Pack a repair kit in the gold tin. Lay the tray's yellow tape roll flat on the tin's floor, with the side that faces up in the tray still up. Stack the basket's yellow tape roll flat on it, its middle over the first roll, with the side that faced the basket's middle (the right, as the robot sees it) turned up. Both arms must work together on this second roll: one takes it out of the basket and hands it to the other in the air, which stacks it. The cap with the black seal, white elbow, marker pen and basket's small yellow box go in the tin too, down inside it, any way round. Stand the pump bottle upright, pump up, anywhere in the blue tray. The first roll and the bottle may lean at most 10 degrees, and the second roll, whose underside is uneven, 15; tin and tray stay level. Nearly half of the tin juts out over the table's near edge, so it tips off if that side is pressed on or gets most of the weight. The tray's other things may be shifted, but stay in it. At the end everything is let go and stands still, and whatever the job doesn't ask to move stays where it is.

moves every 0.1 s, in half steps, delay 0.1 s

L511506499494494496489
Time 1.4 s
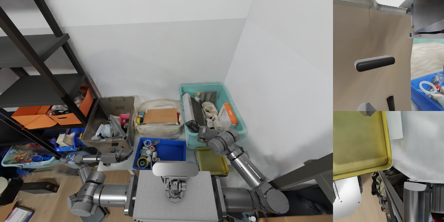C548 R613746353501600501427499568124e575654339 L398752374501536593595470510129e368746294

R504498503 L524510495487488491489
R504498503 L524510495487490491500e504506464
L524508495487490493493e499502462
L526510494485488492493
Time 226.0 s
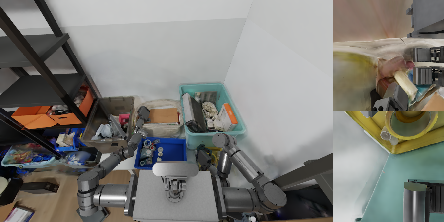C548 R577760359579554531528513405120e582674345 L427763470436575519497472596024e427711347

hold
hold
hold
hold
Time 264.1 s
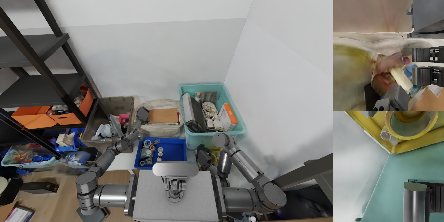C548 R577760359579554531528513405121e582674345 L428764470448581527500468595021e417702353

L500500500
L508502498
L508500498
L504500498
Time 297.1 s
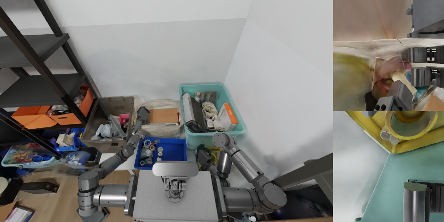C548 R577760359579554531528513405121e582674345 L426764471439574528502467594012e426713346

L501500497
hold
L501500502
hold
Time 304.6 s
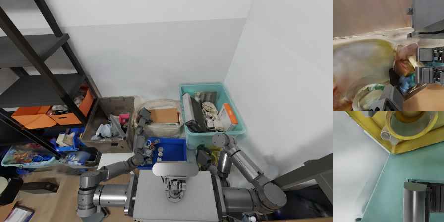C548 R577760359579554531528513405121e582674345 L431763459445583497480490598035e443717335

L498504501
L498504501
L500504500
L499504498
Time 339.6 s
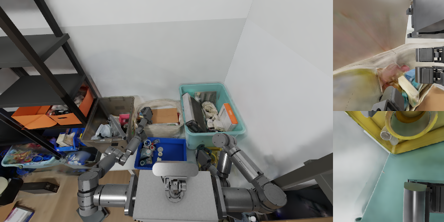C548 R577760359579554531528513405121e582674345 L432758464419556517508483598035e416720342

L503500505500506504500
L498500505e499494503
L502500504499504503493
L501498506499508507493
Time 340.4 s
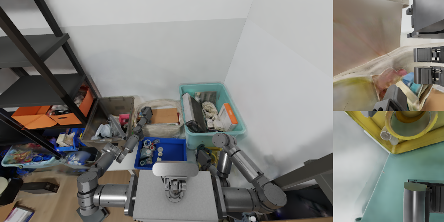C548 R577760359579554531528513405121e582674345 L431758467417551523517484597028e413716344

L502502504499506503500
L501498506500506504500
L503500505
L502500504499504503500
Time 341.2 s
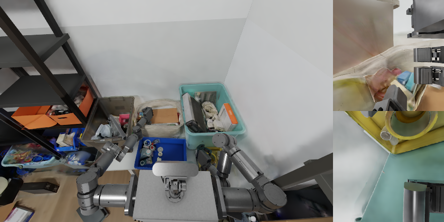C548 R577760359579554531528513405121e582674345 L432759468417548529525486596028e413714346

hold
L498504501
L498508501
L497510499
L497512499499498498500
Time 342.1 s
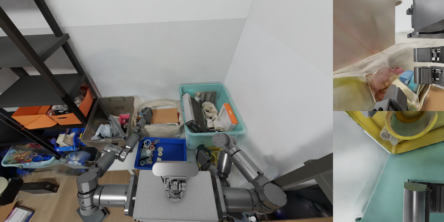C548 R577760359579554531528513405121e582674345 L431761469417548528524485596028e416714345

L500506500
L500506500
L500504500
L500506500
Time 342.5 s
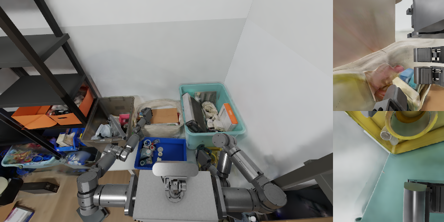C548 R577760359579554531528513405121e582674345 L430762469417548528524486596028e418714345

L500504500
L502504499501500497492
L500504500502500499492
L498506501
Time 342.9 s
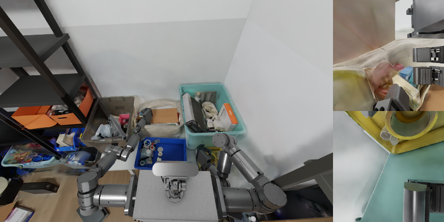C548 R577760359579554531528513405121e582674345 L430763469417548528524485596021e419714345

hold
L502504499
L502504499
L500504500
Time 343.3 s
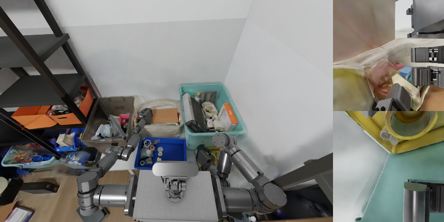C548 R577760359579554531528513405121e582674345 L430764469417548528524485596018e421714345

L500504500
hold
hold
hold
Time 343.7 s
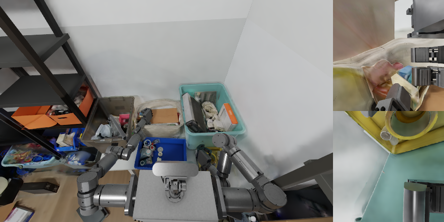C548 R577760359579554531528513405121e582674345 L430764469417548529524484596018e421713346

hold
L499502498
L499504498498500501500
L499504498
hold
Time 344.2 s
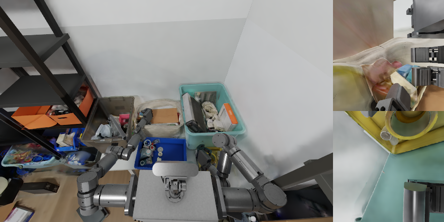C548 R577760359579554531528513405121e582674345 L431764469417548529524485596019e422713346

hold
hold
hold
L500502500500502500487
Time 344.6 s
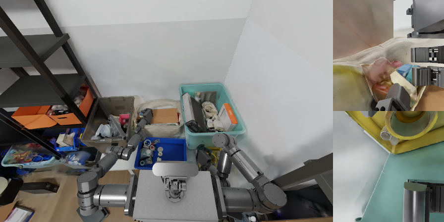C548 R577760359579554531528513405121e582674345 L431764469417548529524485596019e421713346

L500502500500502500487
hold
L500500500500500500505
hold
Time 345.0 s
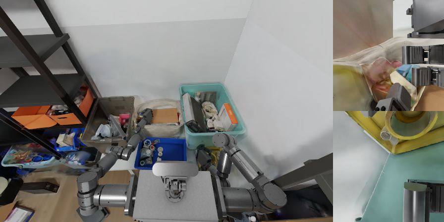C548 R577760359579554531528513405121e582674345 L431764469417548529525485596009e421713346

hold
L504494500
L509490500
L511484499
L512482496
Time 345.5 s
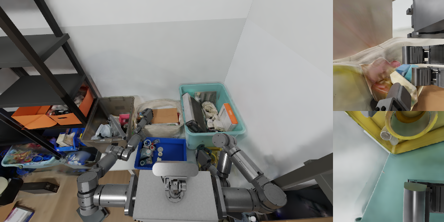C548 R577760359579554531528513405121e582674345 L432764469417548529525486596009e421713345

L509478495
L508476494
L507468487501494502500
L508462480502486499500
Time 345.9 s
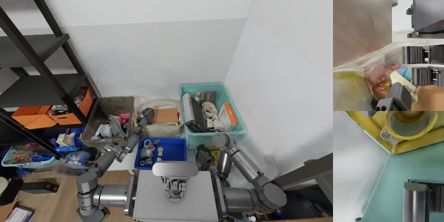C548 R577760359579554531528513405121e582674345 L435760467418550527523486596009e413714345

L510448475502486499500
L511444468499486498500
L509446469498486496500
L509454469500490496500
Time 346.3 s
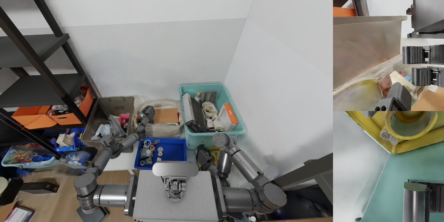C548 R577760359579554531528513405121e582674345 L437750462416551519513485598009e406707349

L505476484501494497500
L498498496e504514494
Le503510496
hold
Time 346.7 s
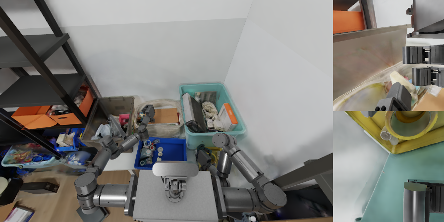C548 R577760359579554531528513405121e582674345 L438744458416552515508485599009e405708348

hold
hold
hold
hold
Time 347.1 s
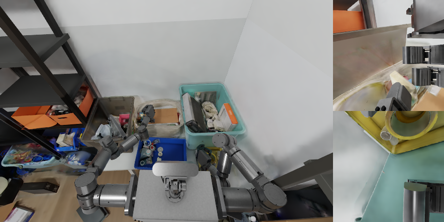C548 R577760359579554531528513405121e582674345 L438744458416552515508485599009e405708348

R500484500500500500477
R498468501499500498477
R496478502492500497487
R495494503485500497479
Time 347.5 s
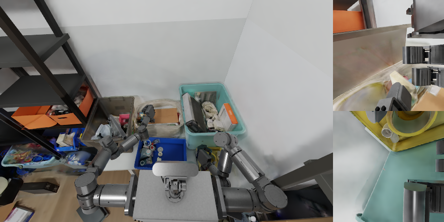C548 R577756359579553530529511405084e582670345 L438744458416552515508485598009e405708348

R496498502492500497482
R501498502500502500480
R500500500500502500505
hold
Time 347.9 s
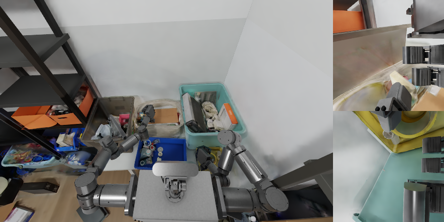C548 R576756359580554527528506404048e585664344 L438744458416552515508485598009e405708348

hold
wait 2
R492506502496496502500e505496502
R471516506490488507500e516488501
R449524510486480512500e528480502
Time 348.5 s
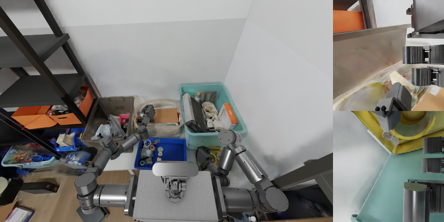C548 R575757359578555528530504405049e586663344 L438744458416552515508485598009e405708348

R439526513485474514500e536476500
R440520510486472512500e538474499
R452512507488474508500e532476497
R471506506491484505500e523482497
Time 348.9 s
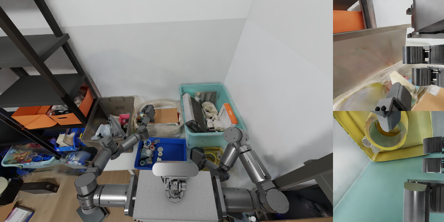C548 R563762361567565535547498412049e592658344 L438744458416552515508485598009e405708348

R488502504496494502500e511492499
hold
hold
hold
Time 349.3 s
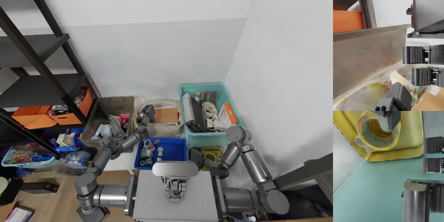C548 R560762361565567536552496415049e594656344 L438744458416552515508485598009e405708348

hold
R490500503e498502501
R462496510504498504500e496510502
R423488521508496512500e494522505
R391480528508498516500e495530507
R367468538510500520500e493540508
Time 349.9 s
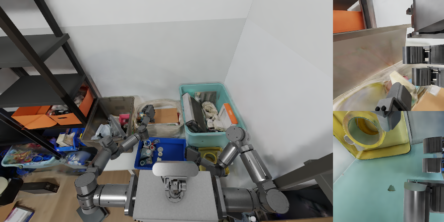C548 R552761364562568539553501415050e594658344 L438744458416552515508485598009e405708348

R356452548512502523500e488546508
R357438559511508526500e486550507
R368426571510514524500e484554504
R389420581507518523500e483556502
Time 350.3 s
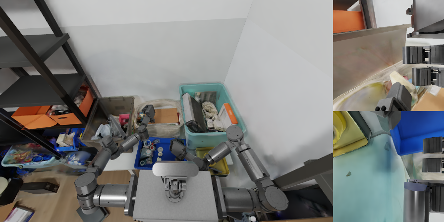C548 R523751374551573544550517415050e592668346 L438744458416552515508485598009e405708348

R416420592505524522500e482556500
R447428599500528518500e480554497
R477446601494530514500e482552496
R504466597489530510500e481548494
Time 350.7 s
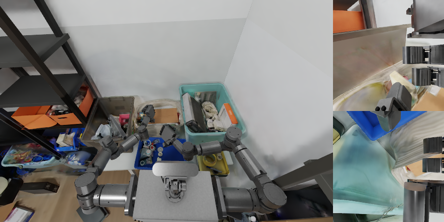C548 R504733394547579540532527409050e588680346 L438744458416552515508485598009e405708348

R525488588486530507500e483542493
R536506576483528506500e483536493
R541520560483522502500e487530493
R539526545485518501500e490526494
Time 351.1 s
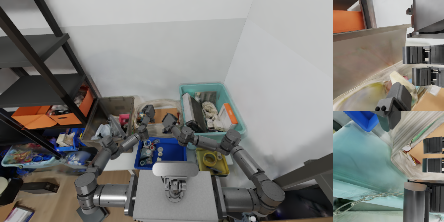C548 R509730415550584520508519402050e584689344 L438744458416552515508485598009e405708348

R531526529487512500500e493518495
R517516516493506499500e496510497
R505506506e497504499
hold
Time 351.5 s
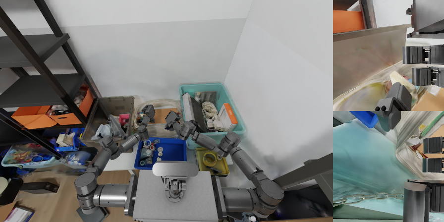C548 R515734421551585510500511401050e582692344 L438744458416552515508485598009e405708348

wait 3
R496498500501500502500e497502499
R486492503501502506500e488510495
R471486506504504512500e478520488
R462482508506506517500e470526484
